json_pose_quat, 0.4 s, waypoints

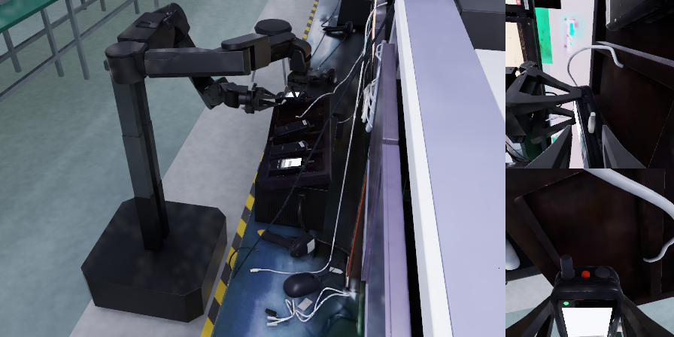R 675 35 309, 4 -1 -100, -26 -96 0, 54. L 588 1 291, 100 4 -3, -2 -6 -100, 25. Base. Camera 803 -1519 1143, -16 78 -61, 98 20 0
{"right": {"position": [0.675, 0.035, 0.309], "rotation": [0.003, 0.991, -0.134, 0.020], "gripper": 0.054}, "left": {"position": [0.588, 0.001, 0.291], "rotation": [0.489, -0.530, 0.482, -0.498], "gripper": 0.025}, "base": [0.000, 0.000, 0.000]}

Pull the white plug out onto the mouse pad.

{"right": {"rotation": [0.004, 0.991, -0.133, 0.021], "gripper": 0.013}, "left": {"position": [0.616, 0.000, 0.283], "rotation": [0.506, -0.516, 0.491, -0.486]}}
